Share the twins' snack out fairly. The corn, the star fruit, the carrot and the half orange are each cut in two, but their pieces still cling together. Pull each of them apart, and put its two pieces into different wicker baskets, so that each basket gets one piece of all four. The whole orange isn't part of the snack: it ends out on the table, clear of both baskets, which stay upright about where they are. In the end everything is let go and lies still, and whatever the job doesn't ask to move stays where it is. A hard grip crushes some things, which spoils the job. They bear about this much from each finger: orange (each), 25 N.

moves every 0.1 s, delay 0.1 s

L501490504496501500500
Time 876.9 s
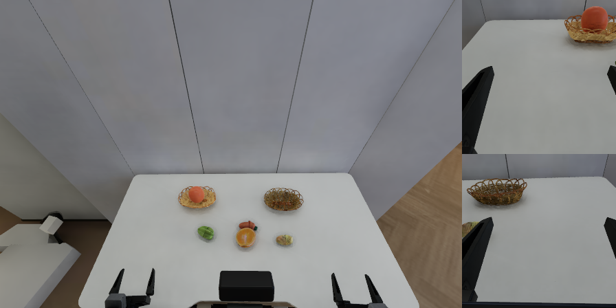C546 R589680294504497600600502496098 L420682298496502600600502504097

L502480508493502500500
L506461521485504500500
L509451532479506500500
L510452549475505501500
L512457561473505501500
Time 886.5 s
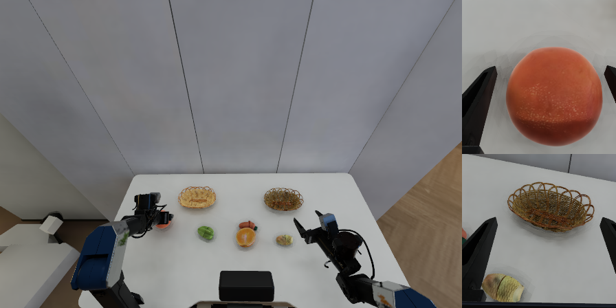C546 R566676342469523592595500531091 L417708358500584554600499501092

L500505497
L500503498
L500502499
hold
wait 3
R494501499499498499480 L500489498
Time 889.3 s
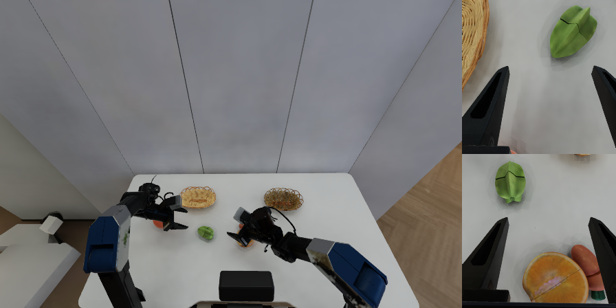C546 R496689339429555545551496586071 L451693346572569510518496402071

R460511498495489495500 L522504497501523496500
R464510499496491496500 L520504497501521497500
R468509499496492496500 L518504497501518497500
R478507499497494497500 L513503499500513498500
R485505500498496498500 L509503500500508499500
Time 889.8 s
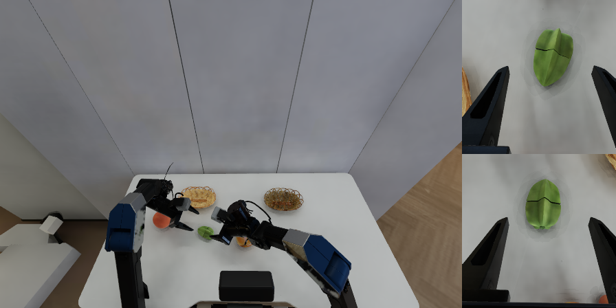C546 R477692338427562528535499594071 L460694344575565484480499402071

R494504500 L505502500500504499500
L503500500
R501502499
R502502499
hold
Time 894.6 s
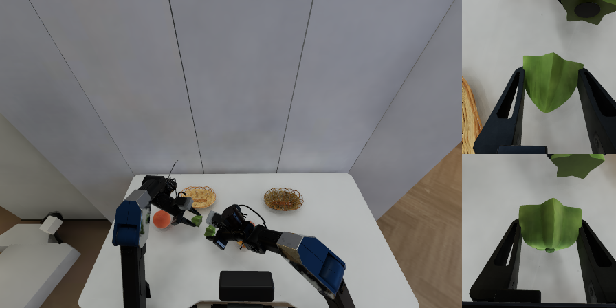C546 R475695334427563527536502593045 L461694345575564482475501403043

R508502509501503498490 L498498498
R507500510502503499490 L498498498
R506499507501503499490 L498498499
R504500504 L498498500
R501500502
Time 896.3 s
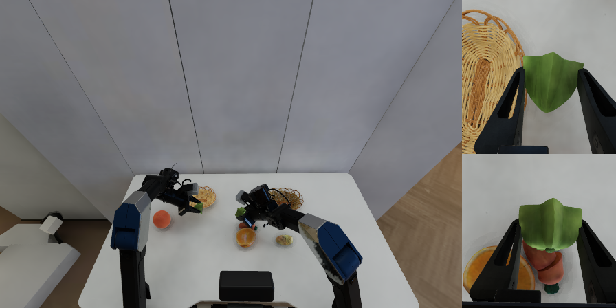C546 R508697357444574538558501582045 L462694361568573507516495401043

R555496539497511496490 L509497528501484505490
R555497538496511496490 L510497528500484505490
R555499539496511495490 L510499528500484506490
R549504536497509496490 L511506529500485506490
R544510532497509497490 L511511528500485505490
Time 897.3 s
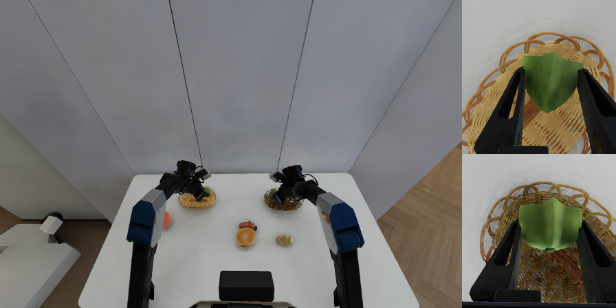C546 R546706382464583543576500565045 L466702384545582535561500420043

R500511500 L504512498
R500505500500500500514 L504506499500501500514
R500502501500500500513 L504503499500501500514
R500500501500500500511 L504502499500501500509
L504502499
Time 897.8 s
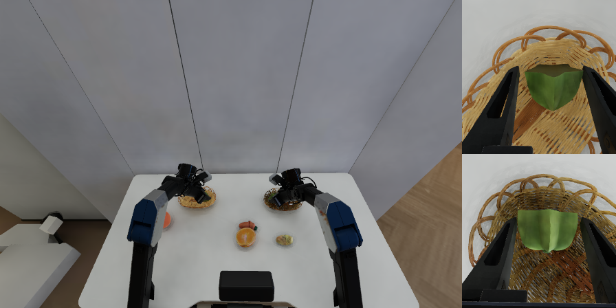C546 R546709382464583543576500565057 L466705384545582534561500420055

L504502499
L504502499
L503501499
hold
hold
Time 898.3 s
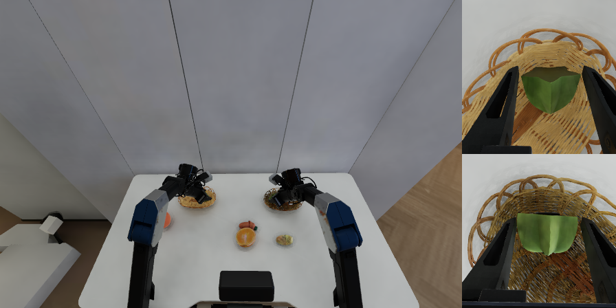C546 R546709382464583543576500565057 L467705384545582534560500420055

hold
R500490499 L499490499
R501479497 L498480498
R495467487502493502500 L508469491502506496505
R488458477504487504500 L518461484504512493505
R481470470504483506500 L527471478504515491500
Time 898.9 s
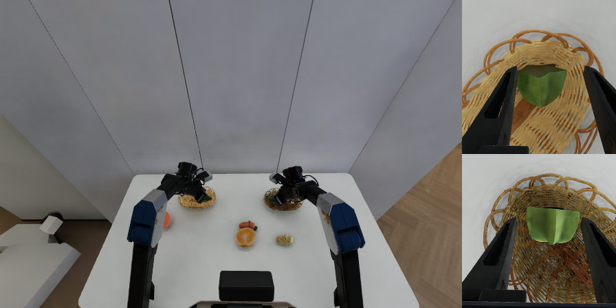C546 R545702379461582541572500569057 L469700381549582530555498417058

R477488466503480506500 L533484476505517490500
R474501463502479505500 L535496474504518491500
R473505464502479505500 L535500474503518491500
R473503465502478506500 L535500474503518490500
R473501465503478506500 L534500474504518490500
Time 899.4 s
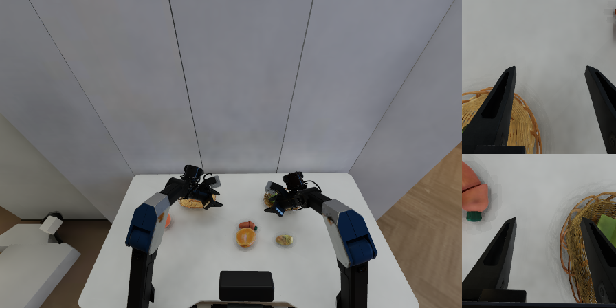C546 R532698362439575525540502592057 L487695368571568515524497403059

R476502469502481505500 L531499477504517491500
R478502471502483504500 L528499479503515492500
R485501480501489503500 L519500486502510495500
R490500486501493502500 L512501491501506497500
R495499493501496502500 L505501497500503498500
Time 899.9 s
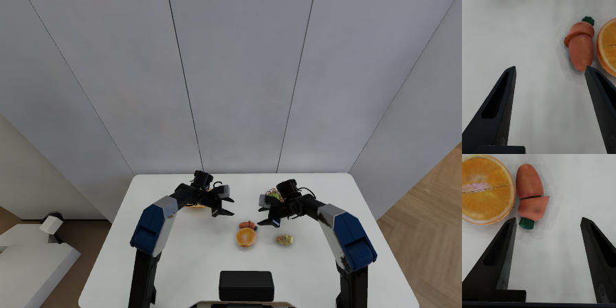C546 R524699351430571512518500598057 L498694360580559502503500400059

R497499496 L502500499
R498499498
R498499498
R498499498
R499498499
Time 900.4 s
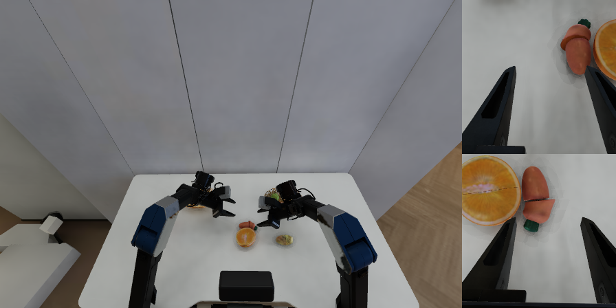C546 R524699350429570511515500599057 L499695359581559501501500400059

R499499499
hold
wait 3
R501507499500499500489
R501513498500498500489
R501526496499497499494
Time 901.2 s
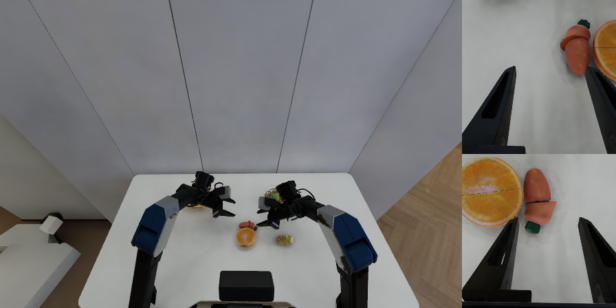C546 R523700349428569511513499599047 L499695359581558501501500400059

R501535495499496499500
R496534496498497499500
R490526497
R487516499
R488512500
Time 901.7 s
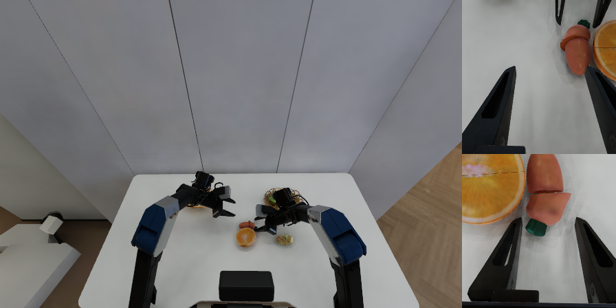C546 R520712348428569507509500600047 L499695359581558501501500400059

R492508501
R495506501
R498505500500500499478
R499503500500500499478
R500502501500501499489
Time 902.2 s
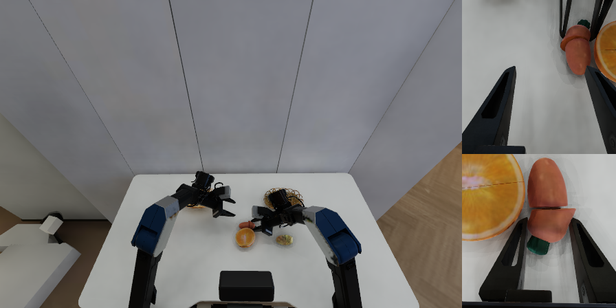C546 R517713348428569507508499600037 L499695359581558501501500400059

R501502501500501499490
R501502501499500500490
R501502500499500500490
R501502501
R501502500
R500502500
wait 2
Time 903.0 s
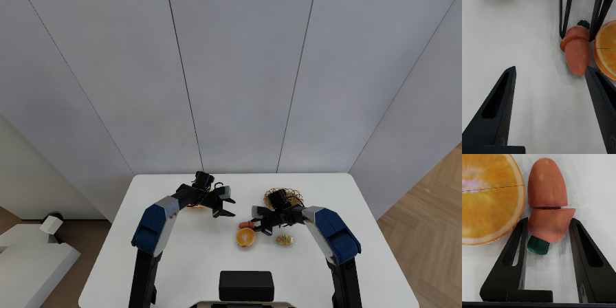C546 R517713349428569507509499600036 L499695359581558501501500400059

R501502500
hold
R500500503 L500500499500499501500
R499499506 L500500499500499502500
R494498512 L500500498500499504500
R489497517 L501500496500499506500
R485497518 L501499496500499506500
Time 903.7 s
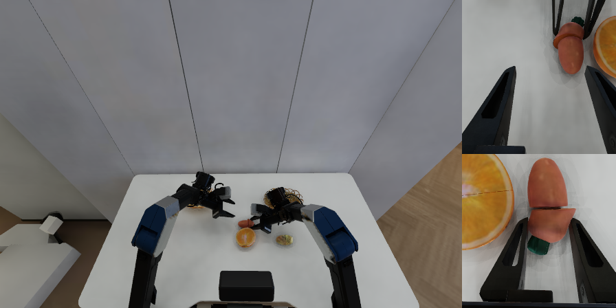C546 R516713353428569507509500600036 L499696358578563501502499400059

R482497516 L501498497501499505500
R485497510 L501498498501499504500
R490497506 L501498498
R495496503 L501498499
R497497501
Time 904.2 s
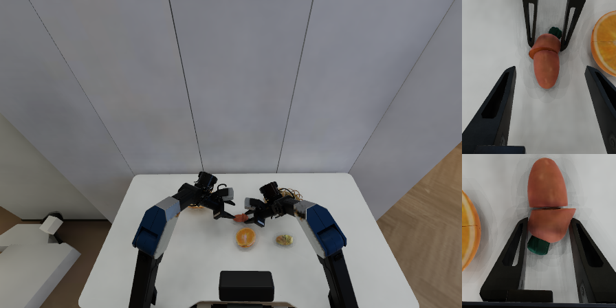C546 R510713358428569507509500600036 L499696357575566502503499400059

R498496499
R499496499
R499496499
R499496499
R499497499
R499498499
hold
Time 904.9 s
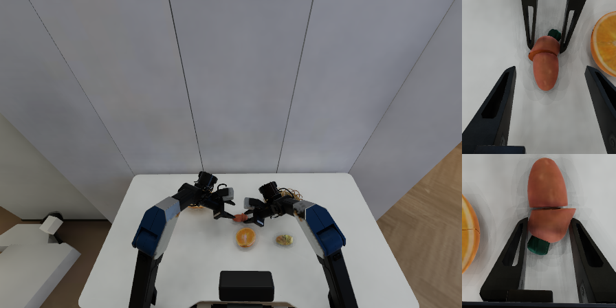C546 R510713358428569506508500600036 L499696357575567502503500400059

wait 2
L502506500
L504512500
L507525500500499500500
L508537499
L508541498498499501500
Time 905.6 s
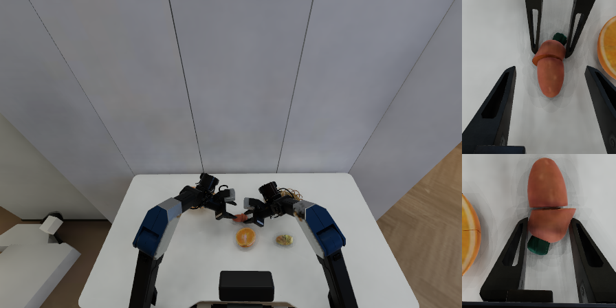C546 R510713358428569506509500600036 L501701358575566505505502400059

L508539499
L506528499
L503520498
L501512499499500501464
L500507499499499501464
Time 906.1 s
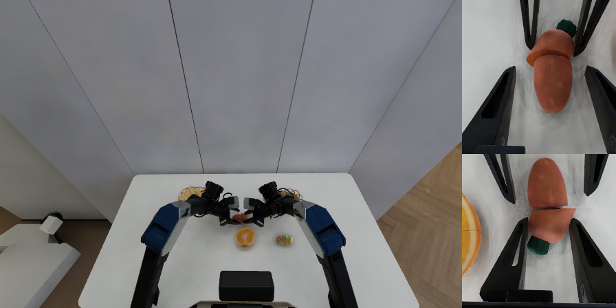C546 R510713358428569506509500600036 L504711358575566504505501400046

L500504500499500500477
L499503500500500500493
L499503500500500500494
L499503500500500500494
L499503500500500500504
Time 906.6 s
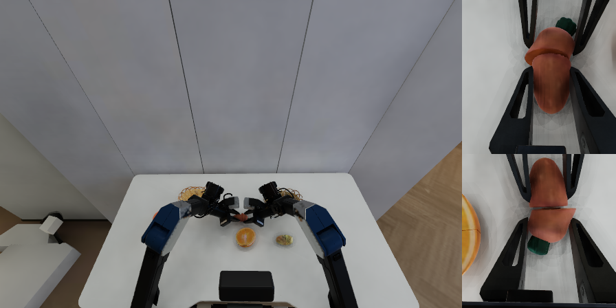C546 R510713358428569507509500600036 L504712358575566504506500400030

L499503500
L499503500
L499503500
L500503500
L500502500
L499502500
L499502500
L500502500
L500502500
L500502500
L500502500
R502500500 L498502500500500501490
R503500500 L496502500
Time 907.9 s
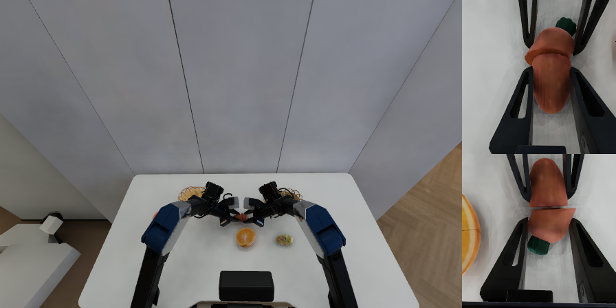C546 R510713358428569507509500600036 L504712358575566504506500400030

R505500500 L494502500
R508500500 L492501499
R512487500 L489488498
R516474501 L485476498
R518455504 L483454502
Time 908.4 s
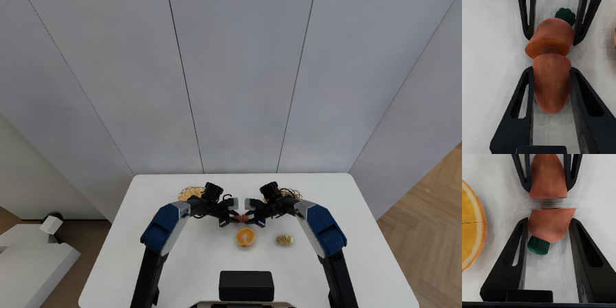C546 R513712357429570505508501600036 L502712356574567503504499400030

R513443504 L486438503
R507461503 L493448505504499496490
R502483504 L497471504503499496490
R500498500 L499487501
R500503499 L499493500
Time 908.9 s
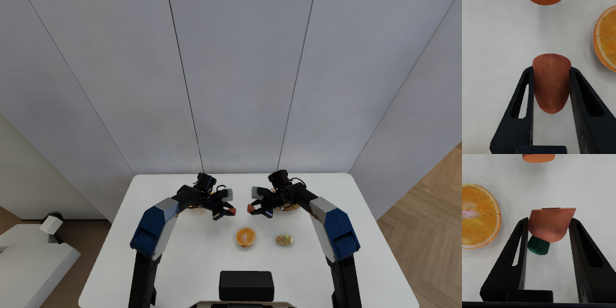C546 R517694358428569508509499600036 L497697357574568504505500400029

L500493500
L500492500
L500493501
L499496500
L499497500
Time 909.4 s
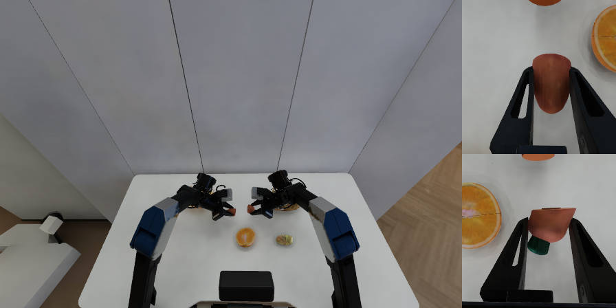C546 R517695358428569507509499600036 L497697357574567504506499400029

L500497500
hold
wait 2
R507500504500504499490 L492500505500497502490
R515500508499508498490 L484500510499494503490
R530499518499515496490 L468498521499488505490
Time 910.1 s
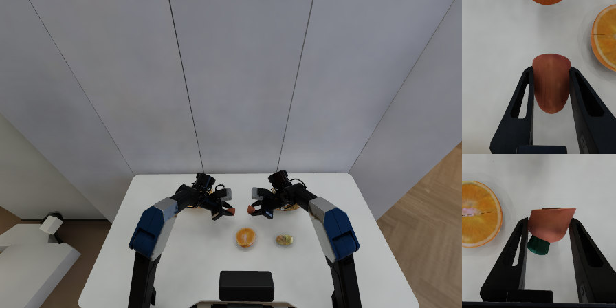C546 R518696358429570507511501599036 L496696357573568505508498400029

R542497525499521494490 L455498529499483506490
R548496528499523494490 L448497533498480507490
R548496528499523494490 L447497533498480507490
R548497528499523494490 L449498533498480507490
R548497528499523494490 L448500533498480507490
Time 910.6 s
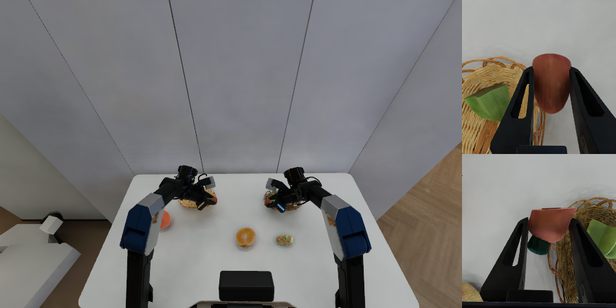C546 R541697370444578529548502587036 L471694373559577525541498409029

R546504527499522494490 L452507531497482507490
R544512525498521495490 L455514529497483507490
R530523517499515497490 L470525520498489505490
R518531511500508498490 L482533511498494502490
R507532503499503498490 L492532504498497501490
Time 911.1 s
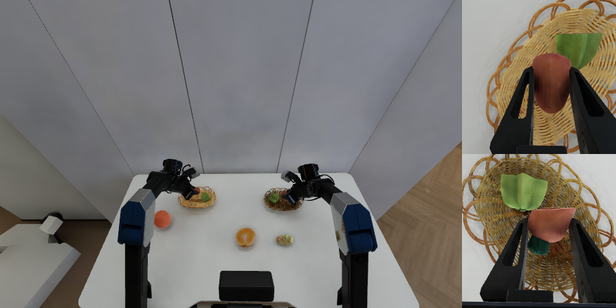C546 R558703380460582541571499570036 L454700385546581536561501421029

R503528501 L496530501
R501518501 L499520500
R501511501 L499514499
R502507501500502500514 L499508500500500501514
R502506500499502500513 L499505500500500501513
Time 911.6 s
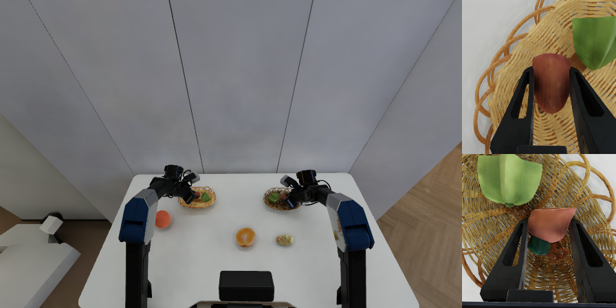C546 R558710381460581542572498570039 L453708385545582535562500421033

R502505499499501499509 L500504500500500500509
L500503500
L500502500
L499502501
hold
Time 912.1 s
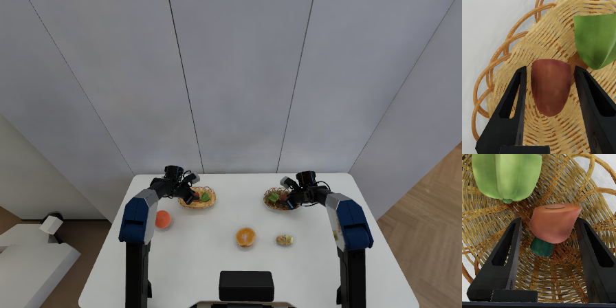C546 R558712380461582541572499569048 L453708385544582535562500421041

hold
hold
hold
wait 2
R500492499 L499489499
R501484499 L498478498
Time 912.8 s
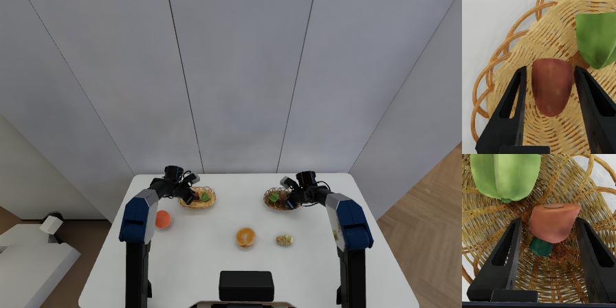C546 R559712380462583541572499569048 L453709385544583534562499422041

R503468495500499501500 L509461490501503499521
R504453493501497501500 L522449483502505498521
R504456483503491503514 L544462475503509497511
R502468475504487505514 L563481468504513496500
R503487468502486506508 L570495462502515495500
